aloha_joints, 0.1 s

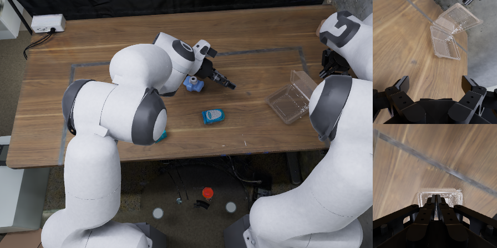R joints -15 15 -15 -118 19 130 -23, 522 -511 176, 8 16 -98, -90 -42 -14, 1. L joints -19 37 -5 -102 -68 123 37, 542 -167 125, -21 -79 -57, -77 -22 60, 85. Camera -40 21 1085, 40 -1 -91, -7 -100 -2
[-0.335, 0.637, -0.089, -1.778, -1.186, 2.139, 0.653, 1.00, -0.261, 0.260, -0.270, -2.056, 0.328, 2.273, -0.400, 0.02]

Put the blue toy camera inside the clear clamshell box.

[-0.339, 0.671, -0.041, -1.682, -1.000, 2.076, 0.732, 1.00, -0.259, 0.254, -0.271, -2.069, 0.327, 2.279, -0.397, 0.00]
